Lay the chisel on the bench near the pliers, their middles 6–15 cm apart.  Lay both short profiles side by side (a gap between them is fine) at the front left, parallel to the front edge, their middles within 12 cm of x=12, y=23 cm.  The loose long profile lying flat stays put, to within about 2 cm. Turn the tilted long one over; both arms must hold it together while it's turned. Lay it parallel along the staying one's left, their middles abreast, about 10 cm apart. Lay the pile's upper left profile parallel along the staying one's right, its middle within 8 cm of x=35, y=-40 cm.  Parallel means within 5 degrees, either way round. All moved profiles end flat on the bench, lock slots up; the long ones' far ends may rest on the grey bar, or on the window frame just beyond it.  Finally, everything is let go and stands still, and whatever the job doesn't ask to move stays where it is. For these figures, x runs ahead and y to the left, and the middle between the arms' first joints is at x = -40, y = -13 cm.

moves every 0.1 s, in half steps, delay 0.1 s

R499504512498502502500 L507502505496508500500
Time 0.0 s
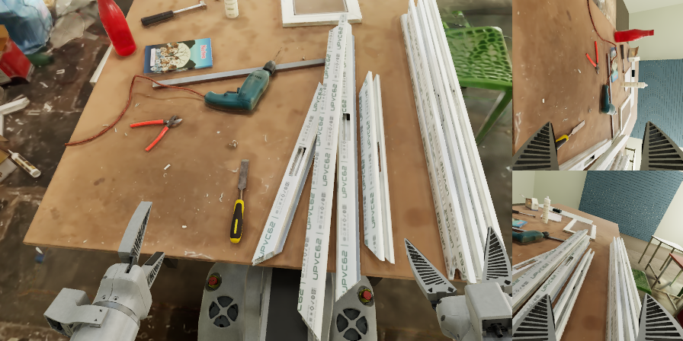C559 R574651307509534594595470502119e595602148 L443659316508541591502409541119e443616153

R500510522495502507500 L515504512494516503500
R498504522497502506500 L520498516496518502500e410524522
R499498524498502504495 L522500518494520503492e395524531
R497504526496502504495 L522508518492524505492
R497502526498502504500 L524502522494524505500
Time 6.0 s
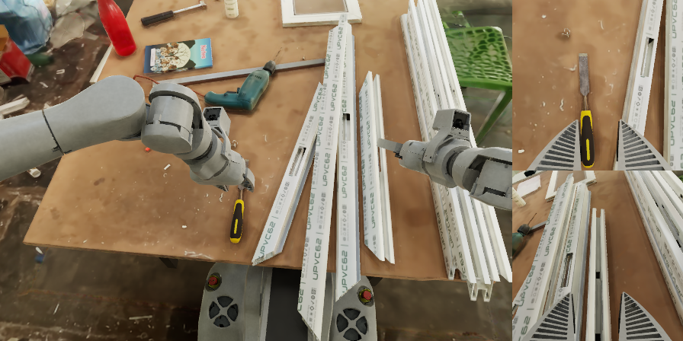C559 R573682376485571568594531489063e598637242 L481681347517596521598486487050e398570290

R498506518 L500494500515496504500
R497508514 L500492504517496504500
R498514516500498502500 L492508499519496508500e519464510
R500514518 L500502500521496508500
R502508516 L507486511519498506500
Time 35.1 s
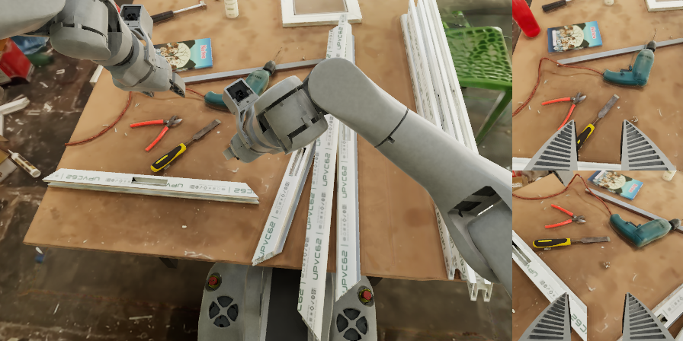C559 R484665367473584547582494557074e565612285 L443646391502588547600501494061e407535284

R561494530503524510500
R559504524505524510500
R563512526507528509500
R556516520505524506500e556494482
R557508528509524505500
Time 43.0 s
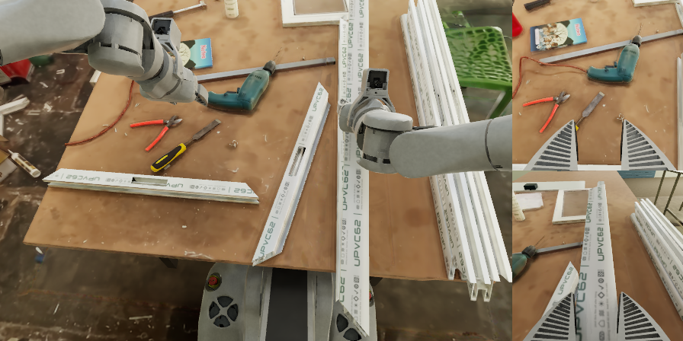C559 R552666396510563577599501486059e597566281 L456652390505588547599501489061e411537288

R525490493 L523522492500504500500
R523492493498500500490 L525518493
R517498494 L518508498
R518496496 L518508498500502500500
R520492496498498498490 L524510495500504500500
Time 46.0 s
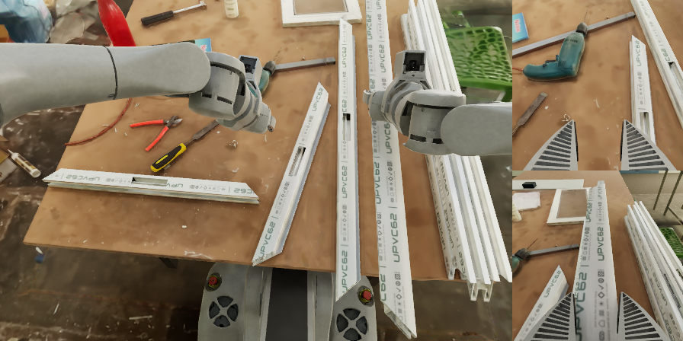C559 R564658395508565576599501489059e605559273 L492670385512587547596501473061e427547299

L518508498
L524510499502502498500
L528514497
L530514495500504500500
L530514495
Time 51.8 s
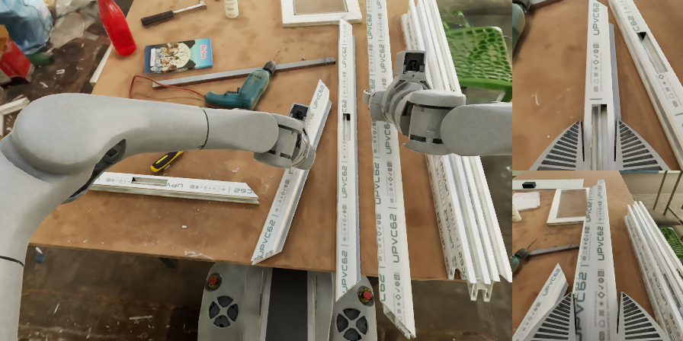C559 R564658395508565575599501488059e605559273 L518698381517586547594500465043e447569306

L500466502
L500464502
L500466504
L500480504
L500490502
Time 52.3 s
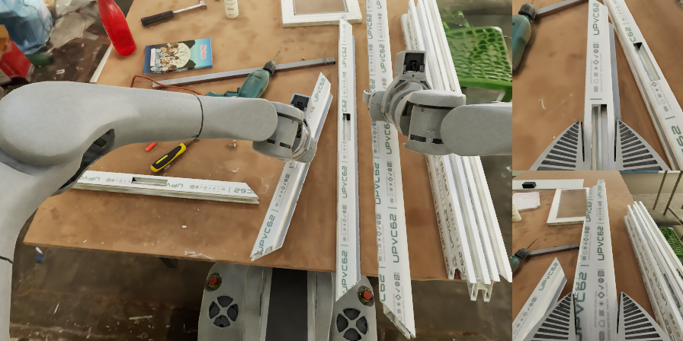C559 R564658395508565575599501488059e605559273 L518692381517586547594500465043e446565306

L500496500
L500496502
L500496502
L500496500
L500496502
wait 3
L490494497500502500490
L479488494500506500490
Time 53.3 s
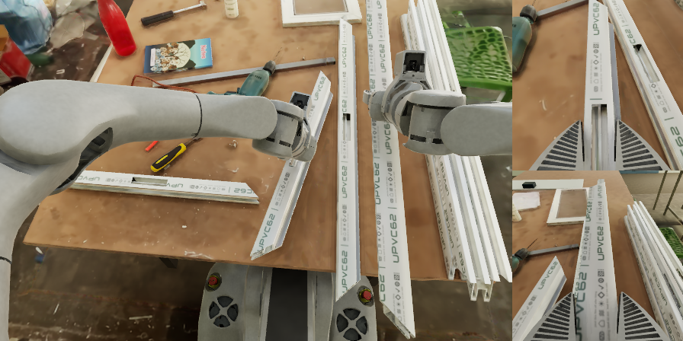C559 R564658395508565575599501488059e605559273 L518691381518586547594500465043e445564305

L473486493500508500490
L473486493500508502490
L473486493500508502490
L481490496500506500490
L479492496500506500490
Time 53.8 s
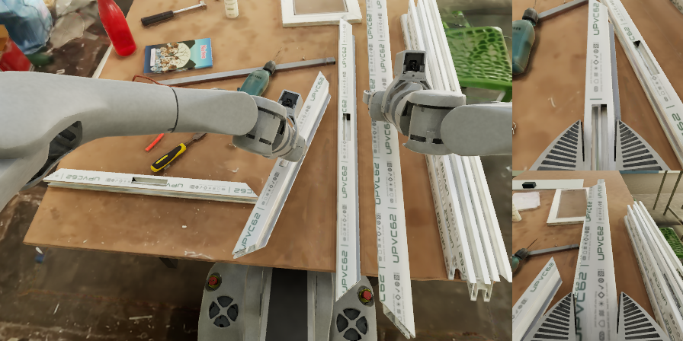C559 R564658395508565575599501488059e605559273 L512687379520587546591500460043e438560305

L475492493500508500490
L471492491500510500490
L471492491500510500490
L471492491500510500490
L471492491500508500490e461496490
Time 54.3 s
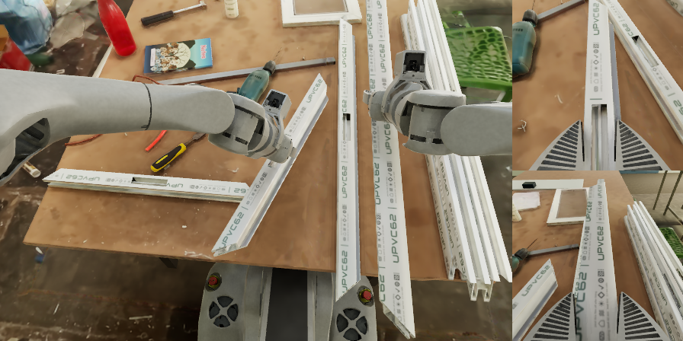C559 R564658395508565575599501488059e605559273 L506685377524587544588500453043e431557303

L471490491500508500490e461498490
L475496491500508500490
L473498489500510500490
L471500489500510500490
L471500489500510500490
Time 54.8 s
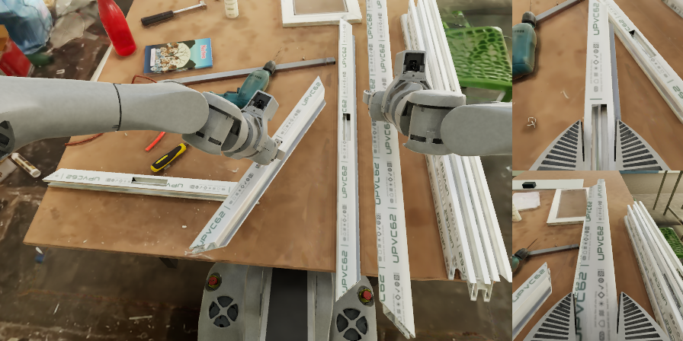C559 R564658395508565575599501488059e605559273 L500684375528586542584500445043e423556301

L473498489500510500490
L471498489500510500490
L471498489500510500490
L471500489500510500490
L479500492500508500490
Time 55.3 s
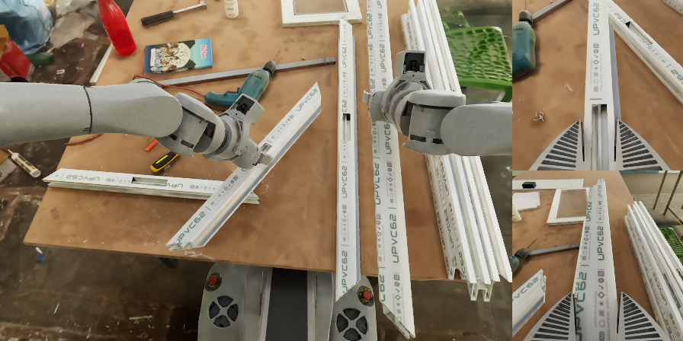C559 R564658395508565575599501488059e605559273 L494684372531586540579500439043e417554298

L479500492500508500490
L477500488500510500490
L470502487500510502490
L473500489500510500490
L473500489500510500490e468506485
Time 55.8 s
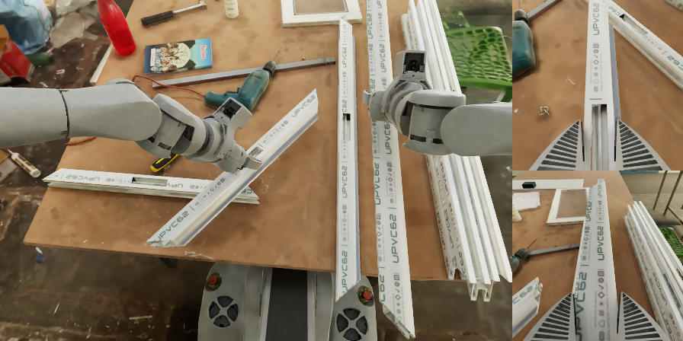C559 R564658395508565575599501488059e605559273 L488684370534587537573500432043e411553295

L471500489500510500490e468508483
L470506483498510500490
L481506488498506500490
L483500492500506500490
L477502488500510500490
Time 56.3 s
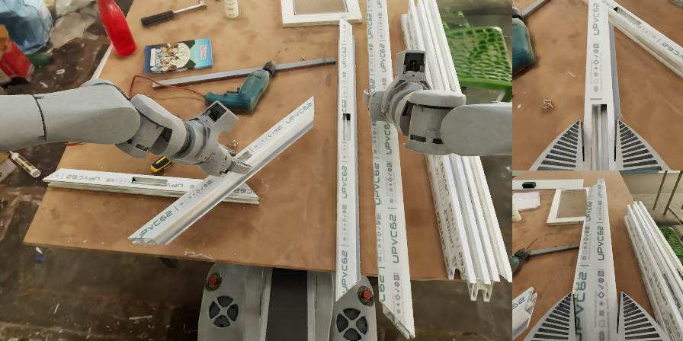C559 R564658395508565575599501488059e605559273 L481684367537587533567500426043e405554292

L472502487500510500490
L473500489500510500490
L475500489500510500490
L473500489500510500490
L475500489500512498490
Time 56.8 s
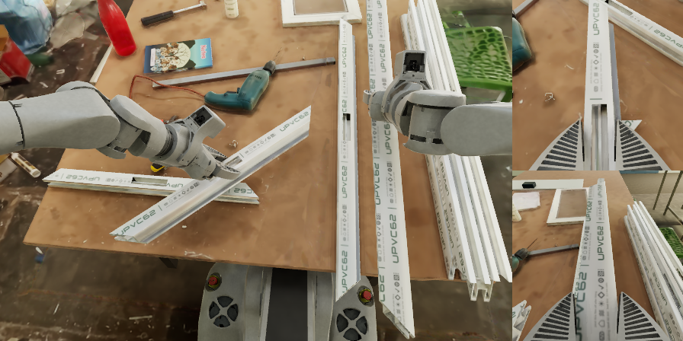C559 R564658395508565575599501488059e605559273 L474684364539587530560500420043e401554289

L485498496502508498490
L486496497502506498490
L481498492502508500490
L475500491500510500490
L477498490500512498490
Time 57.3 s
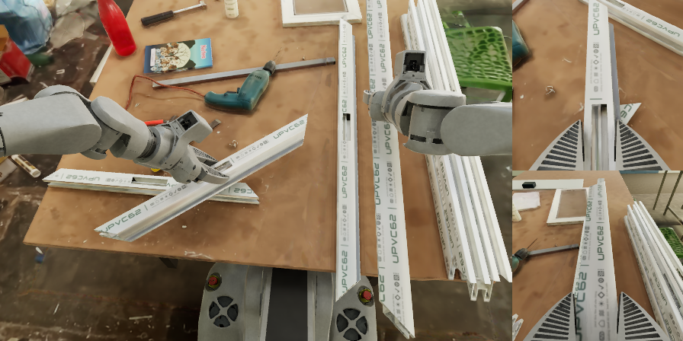C559 R564658395508565575599501488059e605559273 L469685362542587526553500415043e397554285

L475496493502510498490e478510482
L475496493502510498490e476512482
L477500488500510498490
L485504492500506500490
L485502494500506500490
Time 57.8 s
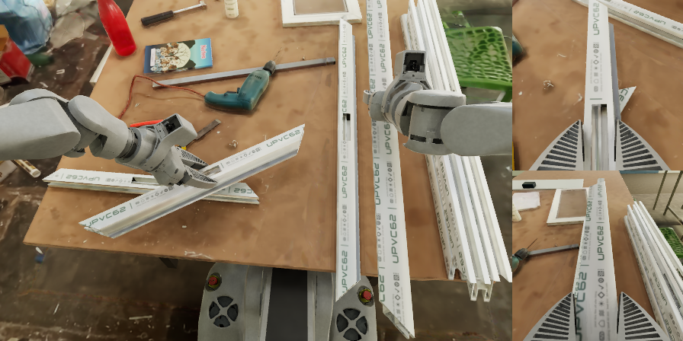C559 R564658395508565575599501488059e605559273 L462684359544587522545500411043e392555282

L481498490500510500490
L475500491502510498490
L475498493502510498490
L475498491500512500490
L475498491500512500490
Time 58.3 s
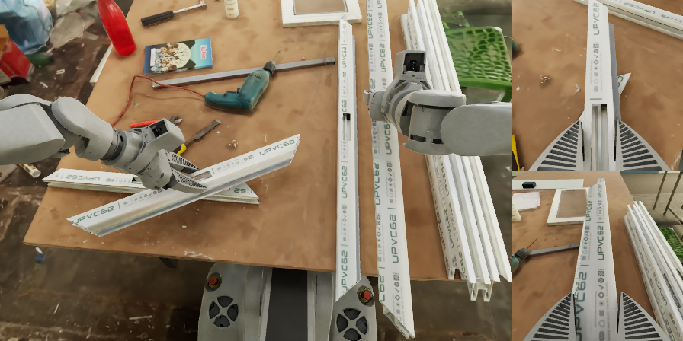C559 R564658395508565575599501488059e605559273 L456685356546587518537500407043e390556279

L475498491502510498490
L485500496502506498490
L485498496500508498490
L479500490500510500490
L474502487500510500490
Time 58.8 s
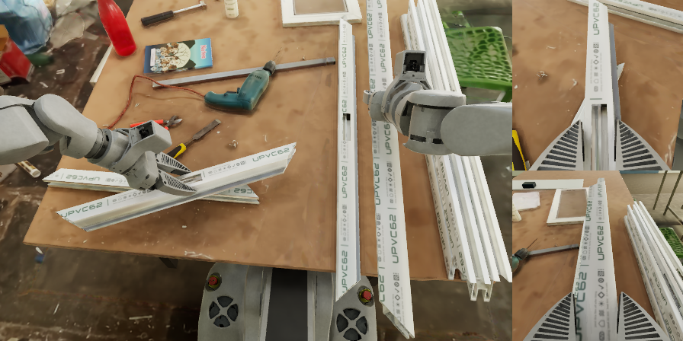C559 R564658395508565575599501488059e605559273 L451685354548587515530500405043e388557277

L477500488500512500490
L475500491502512500490
L475502489502512498490
L474500487500510498490
L485502492500506500490
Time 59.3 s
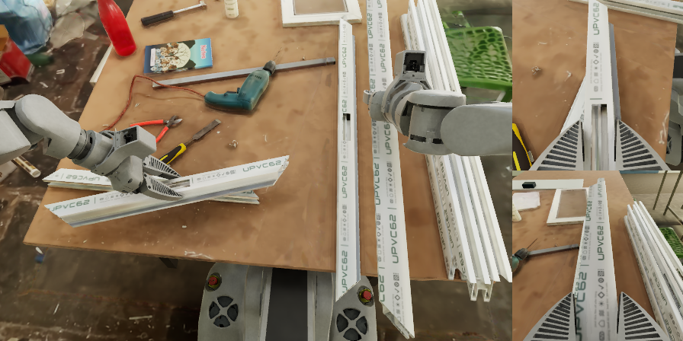C559 R564658395508565575599501488059e605559273 L444685352549587511520500402043e387558276

L483502490500508500490e505494506
L479502488500512500490e507494505
L479494494502512500490
L477498490502512500490
L474502487500512498490
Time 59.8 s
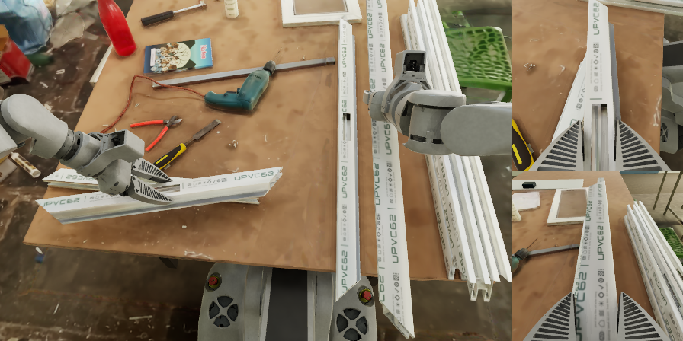C559 R564658395508565575599501488059e605559273 L439685349549587507513500401043e387558276

L472504485500512498490
L472504485500512500490
L485502490500506500490e507496507
L485504490500506500490e509498509
L483498496502512500490
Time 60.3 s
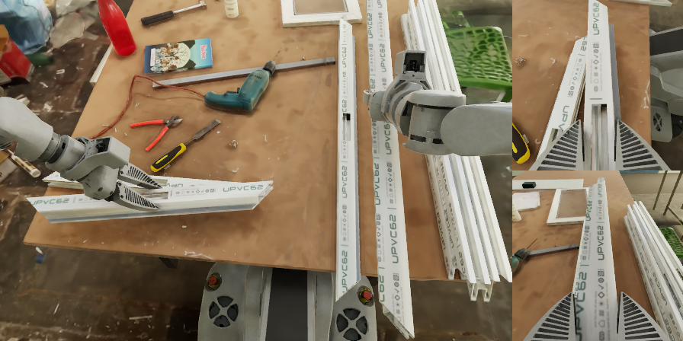C559 R564658395508565575599501488059e605559273 L432686346550587502505500400043e387559277

L477502490500514500490
L474508485498512500490
L474508485500512500490
L474508485500512500490
L474508483500512500490
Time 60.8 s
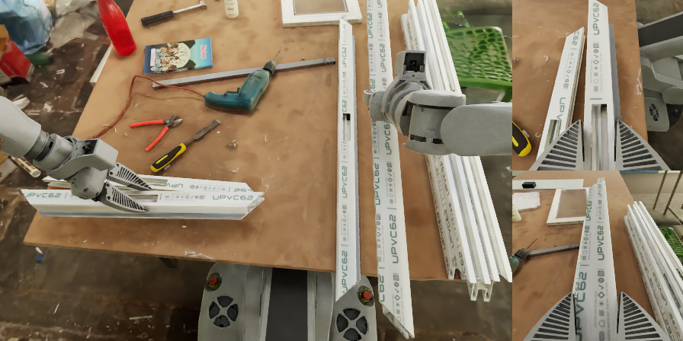C559 R564658395508565575599501488059e605559273 L427686344550587499496501400043e389560279

L485508488498508500490
L493516493
L499526494500504500490
L497532492
L497532492
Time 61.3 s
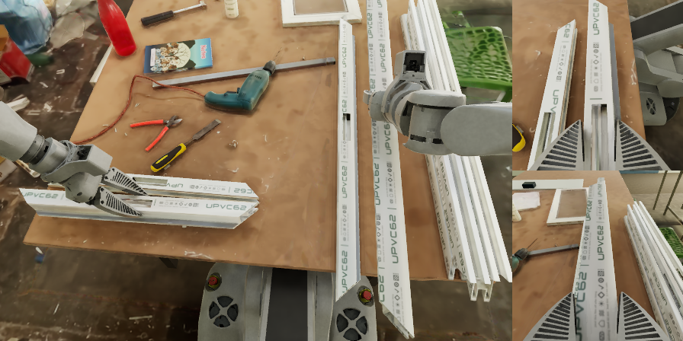C559 R564658395508565575599501488059e605559273 L423689343550587496491501400043e390564281

L497532492
L499532494498504500490e518522522
L499532494e518522522
L501532492
L501532492
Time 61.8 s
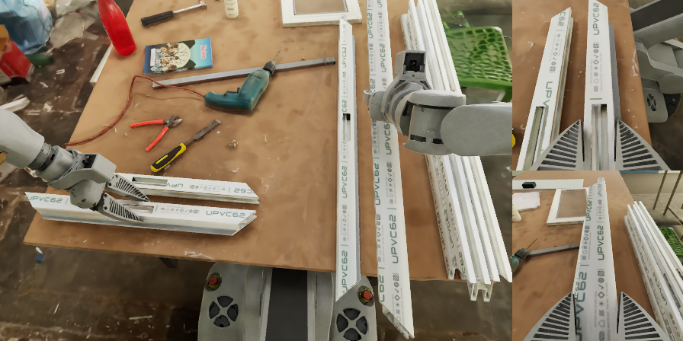C559 R564658395508565575599501488058e605559273 L421697342549587495489500401043e393568285

L504532496
L504528496
L503518494500502498519
L504512496500502498519
L502508496500502500518
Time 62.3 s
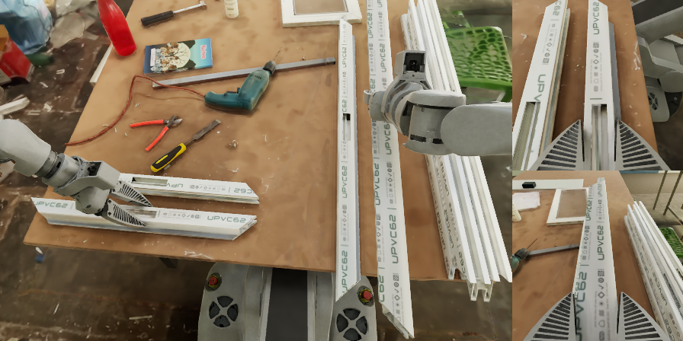C559 R564658395508565575599501488058e605559273 L421702342550587495489500401050e395573287

L502504496500502500505
L501490494
L501478494
L498472496
L498472496
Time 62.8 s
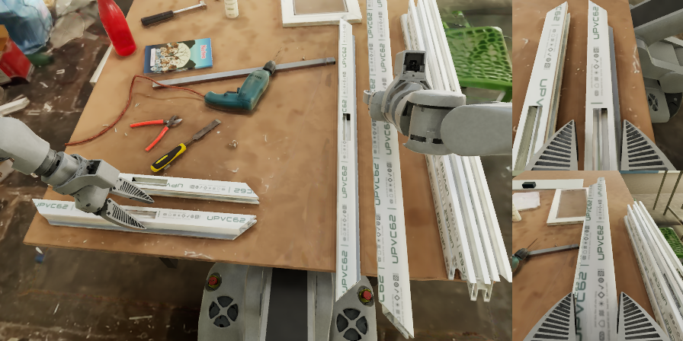C559 R564658395508565575599501488058e605559273 L422700342550586495488501401061e394572287

L498478496
L498476496
L497476494
L498472496
L498472496
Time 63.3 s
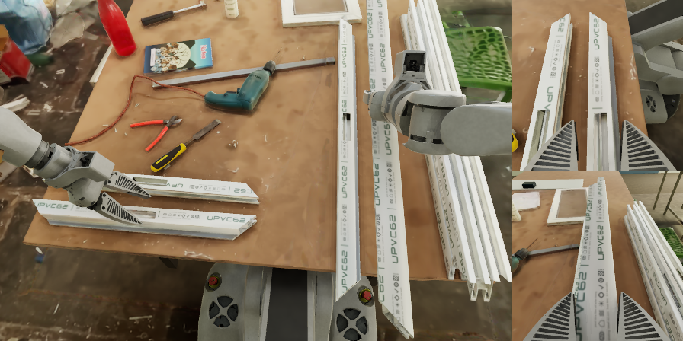C559 R564658395508565575599501488058e605559273 L422693342550586495488501401061e392566284

L498472496
L498474496
L498474496
L498484496
L498496496
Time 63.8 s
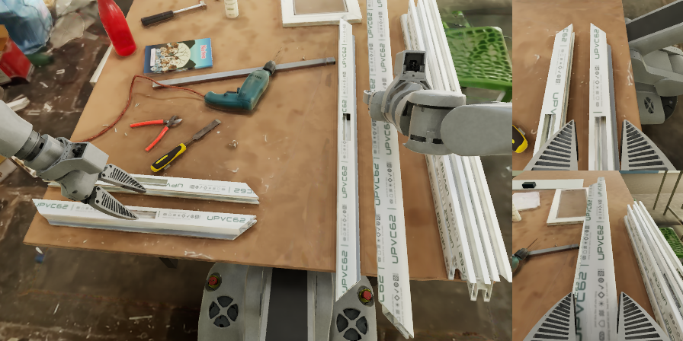C559 R564658395508565575599501488058e605559273 L422685342550586495488501401061e390562281

L495504492
L495506492
L497504492
L500504496
hold
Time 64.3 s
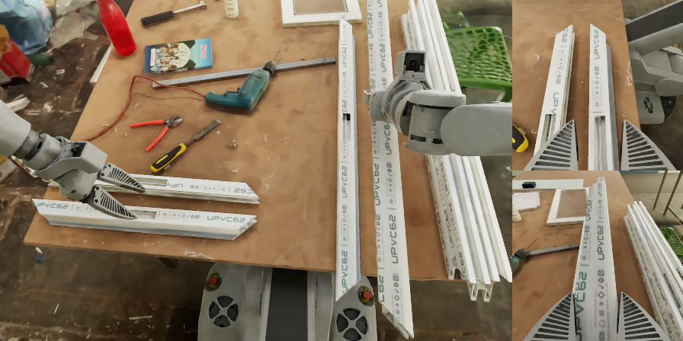C559 R564658395508565575599501488058e605559273 L422685342550587495488501401061e390561280

hold
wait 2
R490494499 L507490505496494498500
R479490496 L511482509494488499500
R470486497 L514476515494486499500
R474484501500498500490 L515478512496488498500
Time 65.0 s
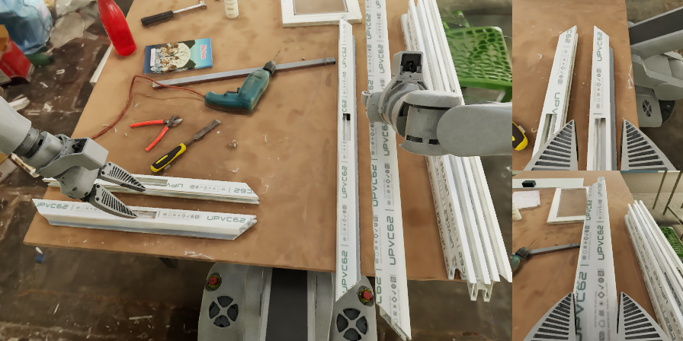C559 R562658394509566575599501488058e604558274 L423684343550586495493498400061e390561280

R476484501 L513480513496488496500
R476484499 L516476514496488496500
R474484499500498500490 L516476514494486497500
R474486499500496500490 L520474514494486497500
R474486497 L517476512494486497500
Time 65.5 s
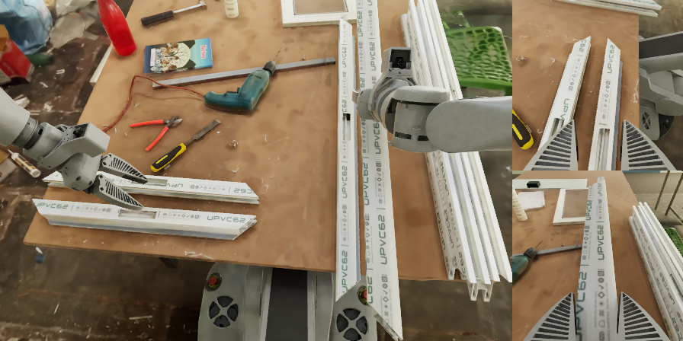C559 R557655394508566575599500489058e602557275 L426679346553585496505492400061e390558280

R472484497 L518474514496486496500
R470482497498498500490 L518474514496486496500
R470482497 L518474516495486494500
R472482497498498500490e494498505 L518476516493486495500
R470484497e494498503 L516476514494486497500
